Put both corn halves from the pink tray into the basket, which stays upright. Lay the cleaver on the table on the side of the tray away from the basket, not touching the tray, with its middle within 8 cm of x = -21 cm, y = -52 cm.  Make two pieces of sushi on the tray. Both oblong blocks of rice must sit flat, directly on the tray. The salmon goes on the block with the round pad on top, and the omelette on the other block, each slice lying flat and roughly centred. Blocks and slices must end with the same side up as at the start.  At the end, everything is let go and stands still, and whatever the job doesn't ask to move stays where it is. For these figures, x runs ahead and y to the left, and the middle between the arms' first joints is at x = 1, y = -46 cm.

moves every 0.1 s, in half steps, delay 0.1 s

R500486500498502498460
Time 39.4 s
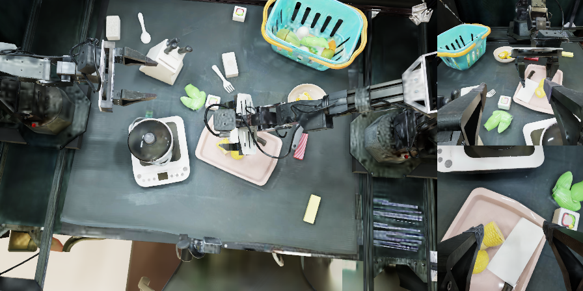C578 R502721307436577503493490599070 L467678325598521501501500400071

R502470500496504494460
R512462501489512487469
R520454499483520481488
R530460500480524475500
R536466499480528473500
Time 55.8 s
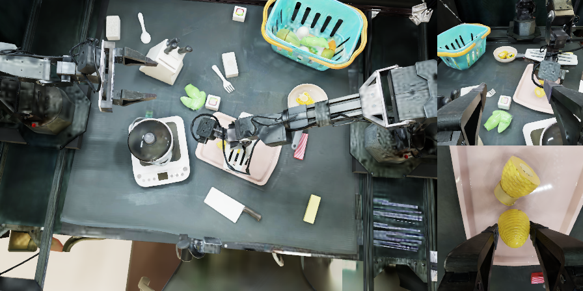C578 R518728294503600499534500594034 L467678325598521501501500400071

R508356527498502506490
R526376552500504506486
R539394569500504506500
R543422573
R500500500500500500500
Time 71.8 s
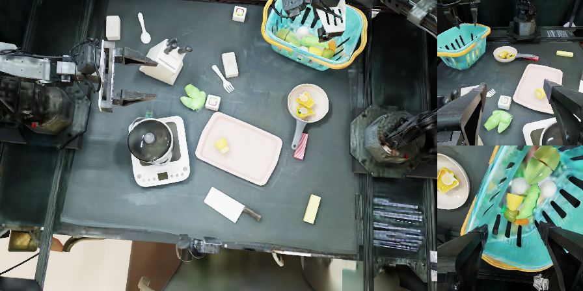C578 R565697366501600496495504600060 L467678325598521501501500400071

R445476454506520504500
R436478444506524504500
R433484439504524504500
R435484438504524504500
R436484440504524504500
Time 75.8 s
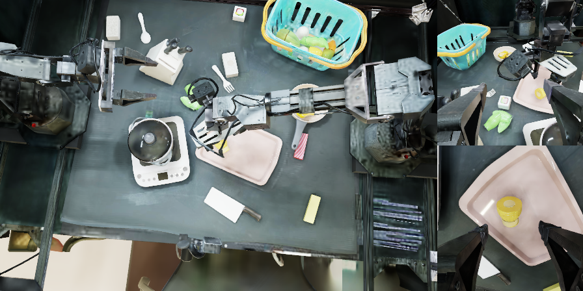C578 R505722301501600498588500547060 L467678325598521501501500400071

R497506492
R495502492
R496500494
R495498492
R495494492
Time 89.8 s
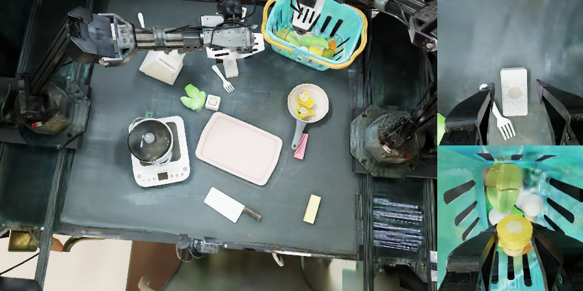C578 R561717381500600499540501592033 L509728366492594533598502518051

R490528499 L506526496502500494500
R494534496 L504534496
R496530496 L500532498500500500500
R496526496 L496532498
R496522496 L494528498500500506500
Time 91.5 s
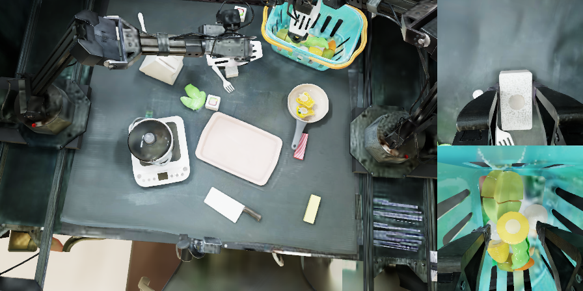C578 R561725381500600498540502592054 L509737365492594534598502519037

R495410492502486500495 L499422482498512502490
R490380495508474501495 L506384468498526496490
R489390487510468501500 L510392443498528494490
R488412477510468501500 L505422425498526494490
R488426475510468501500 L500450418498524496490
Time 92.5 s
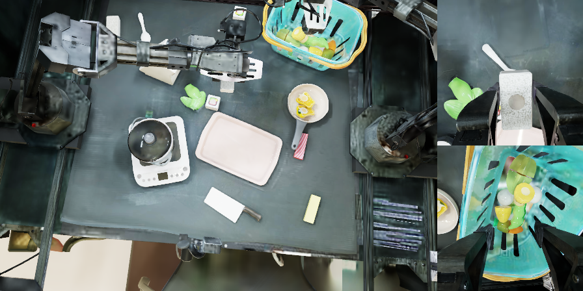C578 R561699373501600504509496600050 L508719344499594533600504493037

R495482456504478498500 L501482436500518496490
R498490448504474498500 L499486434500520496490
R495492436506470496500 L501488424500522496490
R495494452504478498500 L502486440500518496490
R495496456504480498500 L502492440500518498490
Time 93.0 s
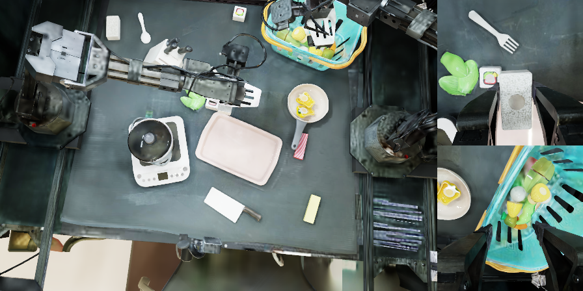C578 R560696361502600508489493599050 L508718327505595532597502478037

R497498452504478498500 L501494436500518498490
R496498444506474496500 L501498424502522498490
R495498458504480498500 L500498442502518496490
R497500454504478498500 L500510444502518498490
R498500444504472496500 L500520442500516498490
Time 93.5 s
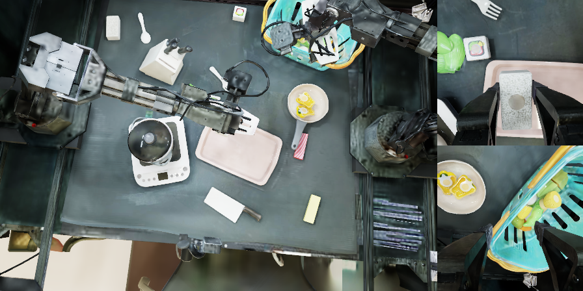C578 R561696353503599511475490596050 L508720314510594532594502466037

R496500442504472496500 L500524450500514498490
R495500434506468494500 L499536460502510500490
R499502426505466492500 L498550474
R498500440504472494500 L497542488
R500502438504472494500 L498532494
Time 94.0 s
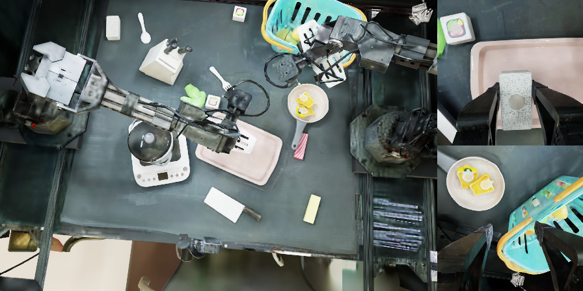C578 R559695339503599515452488587050 L508726306513594531592500460037

R501502432505468492500 L498526498
R498502418507462489500 L498518500
R498502418507462489500 L498512502
R500502422505464490500 L498508500
R501504424505466490500 L500508500
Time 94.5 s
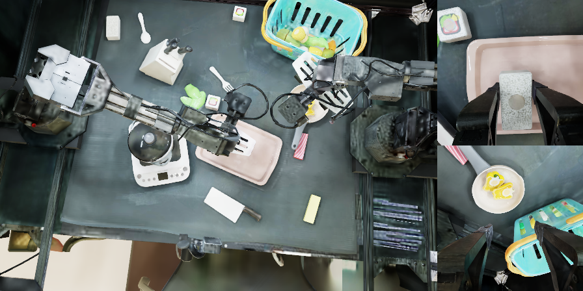C578 R559695323504598520431488571050 L508728305513594531592500460037

R501508424505466490500 L498510502
R500512422507466487500 L498508500
R500520422507464487500 L498506500
R502530420507462485500 L498504500
R503544426507462483500 L498504500
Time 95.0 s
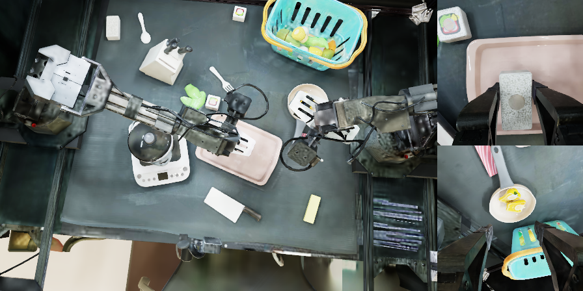C578 R559697306505597526413492549050 L508729305513594531592501460037

R501554432507462483500 L498506500
R501546456505474488500 L498506500
R502556470505478490500 L498506500
R502568476505478490500 L498506500
R502572474505476490500 L498506502
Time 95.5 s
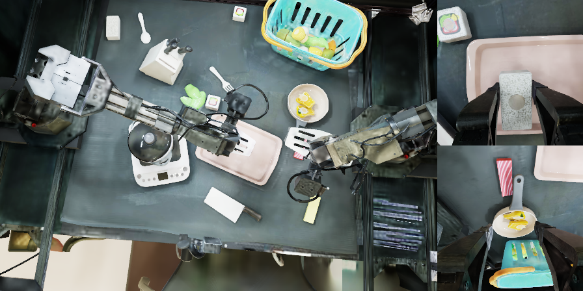C578 R559707297507595530405497532050 L508729305513594531592501460037

R502564476505478490500 L498506500
R503542486503486492500 L500504498
R504536494504492496500 L498506502
R504536498 L498504502
R506536498 L498506500
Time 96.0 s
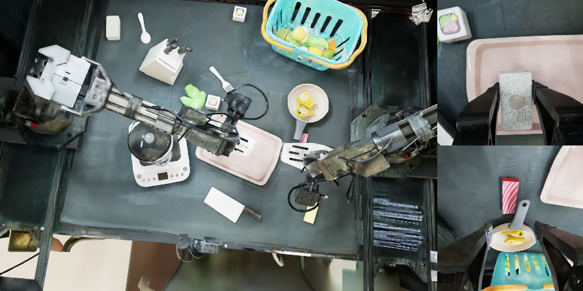C578 R559718294507595532402500521050 L508729305513594531592501460037

R504532498 L498506500
R506528498 L498504500
R506524498 L500504498
R506522498 L498506502
R506522500 L500504500
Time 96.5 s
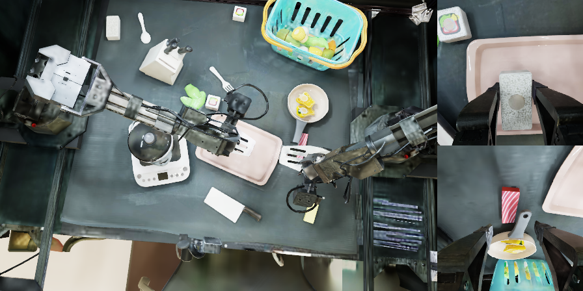C578 R559722293507595532402500521050 L508729306513594531591501460037

R506522500 L500504500
R506518500
R506512500
R506508500
R506506498
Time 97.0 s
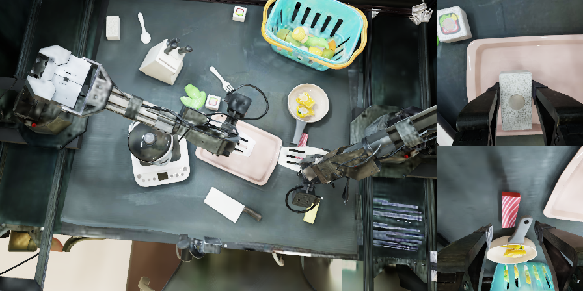C578 R559725293507595532402500521050 L508729306513594532591501460037

R506506500
R506506500
R506506500
R506506498
R506506500
R506506500
R506506500
R506506498
R506506498
R506506500
R506506500
R504504500
R504504500
R504504500
R504504500
R502504500
R504504500
R504504500
R504504500
R502504498
R504504500
hold
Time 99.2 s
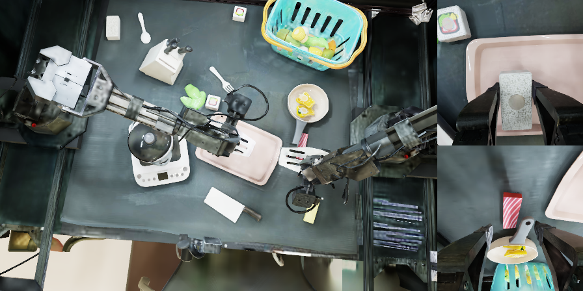C578 R559725293507594533402500521050 L508729305513594532591501459037

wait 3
R502508498500506498500 L501506508498500498490
R500514498500514498500 L503510516498498498490
R498530498500512498500 L501516516
R496542498500510500500 L497524516
R494540498498506502500 L495530512
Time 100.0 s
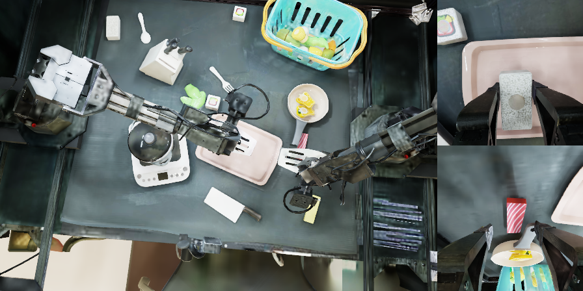C578 R560730293511594533403502526050 L509731306515594531592499460037

R498536502 L493528509
R500528504 L493522509
R500524506 L493520509
R500516506 L493518509
R502512506502502498500 L491518509
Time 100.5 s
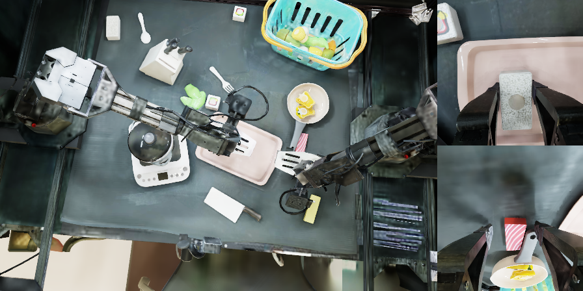C578 R560736292510594532404501526050 L509734306515594530592499460037

R505510508 L491516511
R505508508502502496500 L491518511
R504506506502502496460 L491514509502500504514
R504506506500504496460 L491510511502498504513
R504506504500504498465 L493508509502498504511
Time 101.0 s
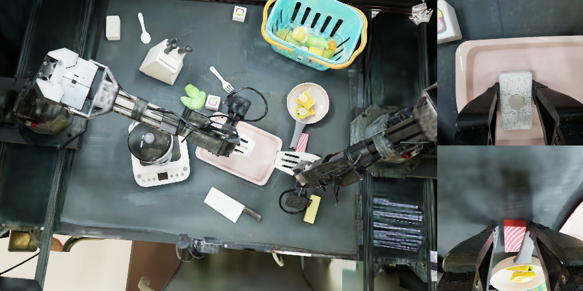C578 R560737293510594534403501526024 L509736306514594531591499460047

R504506504500504498477 L495506508
R504506504500504498477 L493506509
R504506504500504496477 L494506506
R506506504 L494508506
R504496500498504498490 L494480506
R504488498498504500490 L495452508
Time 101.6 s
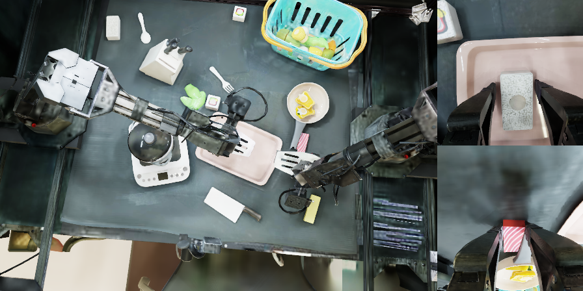C578 R560737293511593534404502526024 L508736307513594531592500460048

R505488492 L489426511500498500511
R505488486 L487406511498496498511
R505488482 L481400511498496498507
R503490484 L485426511
R501484484 L469440516498494498500
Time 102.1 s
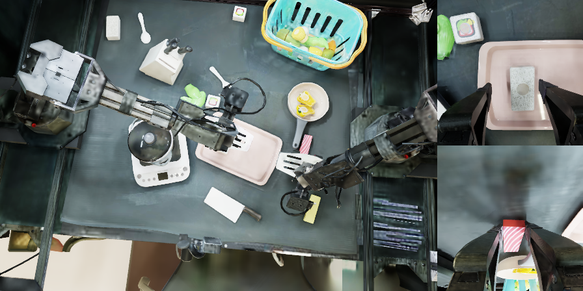C578 R562736291512593534404503528024 L505722308511594532593502462059

R501478486 L452446524498492498500
R501476486 L444448528498492498500
R493452484496502506490 L442462528500492498500
R485428485496504506490 L442474528500492500500
R483412483496506506490 L442480528500492500500
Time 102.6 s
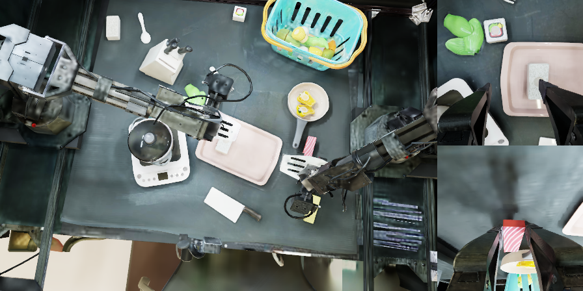C578 R563729289512593534404502529024 L495714312510594532594501466059

R485428485496504506490 L456484525500494500500
R463444481496504506490 L446488528500492500500
R440450476496506506490 L432490533500492500500
R426450473496508506490 L421490538500490500500
R447468484496506504490 L444494528500492500500
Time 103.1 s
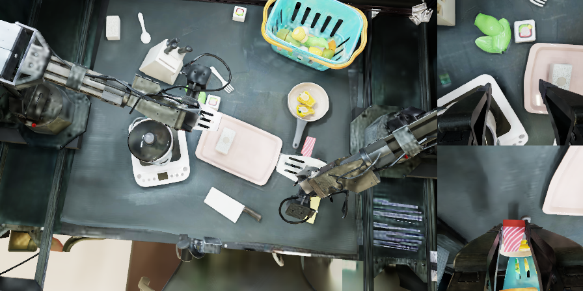C578 R556718285511594533406500533024 L484711316509594532596501471059

R441482490496506504490 L442498530500492500500
R427492491496506504490 L432502535500492502500
R413494492498508504490 L421502542500490502500
R429494493498508504490 L438502535500492502500
R436492499496506504490 L436502537500492502500
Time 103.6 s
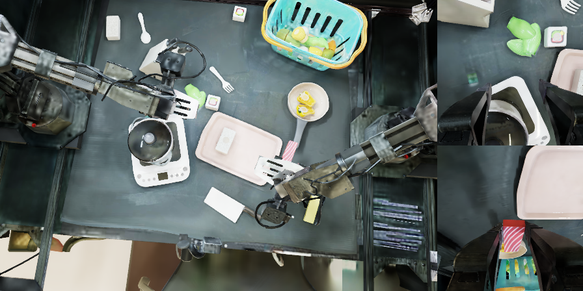C578 R543716283511594531407499537024 L471710322508594532597500476059

R430490501496506506490 L431506543500492502500
R426490505496508506490 L427506547500490502500
R430490507498506504490 L428506553500490502500
R434488509 L428508555500490502500
R437488513 L432508555500492504500
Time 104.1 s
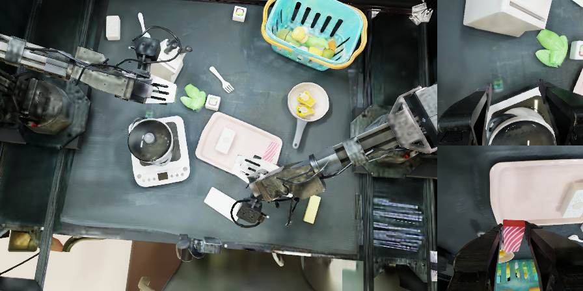C578 R529716283511595530409498541024 L456710332507594532599498483059

R433486521 L434508559502492504500
R428486527 L434508563502492504500
R428486531 L436510563500492504500
R424490538 L441512566500492506500
R421496540 L445512568500492506500
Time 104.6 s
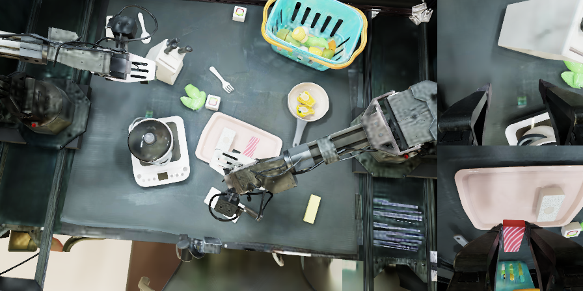C578 R516717288512595530409498541024 L445709345505594533599498489059

R417498544 L447512568500490504500
R440492532 L461512545498494504500
R454504525 L463510547498494504500
R459516519 L460512555498494506500
R461520517 L458512561498492504500
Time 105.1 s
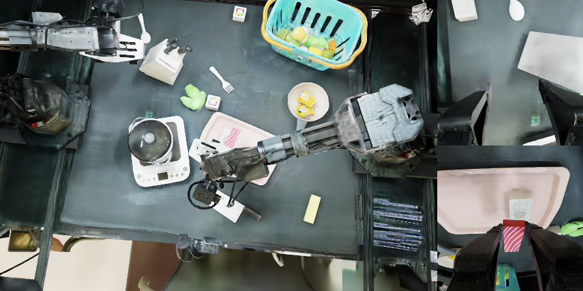C578 R507721293512595530409499542024 L438709356504594534600498493059

R469512514498500506490 L458512563498490504500
R479506512498500506490 L459512567498492504500
R485500509 L462514563498492504500
R486494505 L465518565498490502500
R488490507 L467520569498490502500
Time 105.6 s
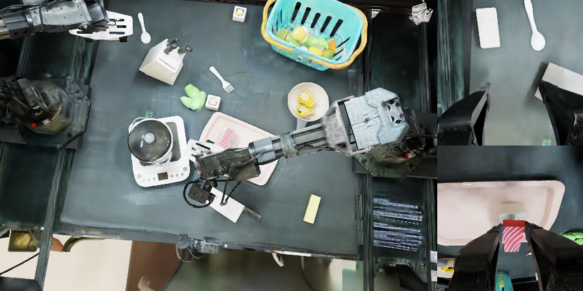C578 R503727294512595530409498541024 L430710372501594535600499500059

R488486507 L469518570498492502500
R490484507 L469532568498494502500
R490484507 L474542560
R490484507 L478544550498496500500
R490482505 L481540539
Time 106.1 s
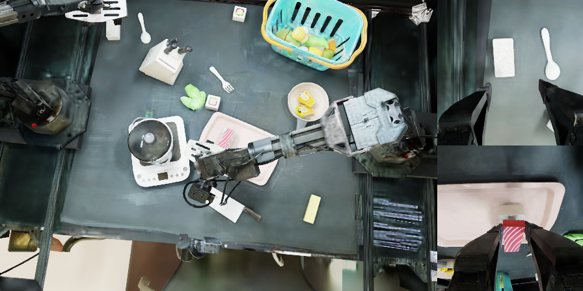C578 R503727294512595530409498541024 L424716386499594535600499505059

R490484505 L484532531
R490484505 L487532521
R490484505 L493530513
R490484505 L494528506
R490484505 L494524502
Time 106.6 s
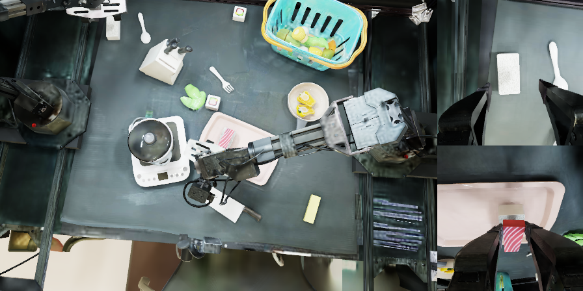C578 R503727295512595530409498541024 L423720391500593536600498505059

R492486505 L490526499
R494486502 L490530497494498504500
R494486500 L490528495494498504500
R494486498 L490526495
R494486500 L490526495
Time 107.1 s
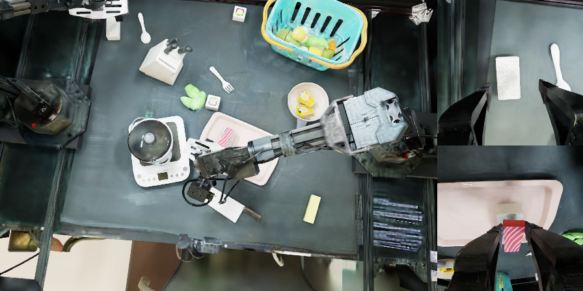C578 R503727295512595530409498541024 L423723392499593536600499504059

R494486500 L490524495
R494486500 L487520493
R494486500 L487516493
R494486498 L489516493
R494486498 L489514493
R494486500 L489514493
R494488500 L489514493
R494486500 L491514493
R494486500 L489514493
R494486498 L489514493
R494486500 L489514493
R494488500 L489514493
R496488498 L489514493
R496488500 L489514493
R498498502498498500490 L485528489494498502500
R502508502498498498490 L477542486494496502500
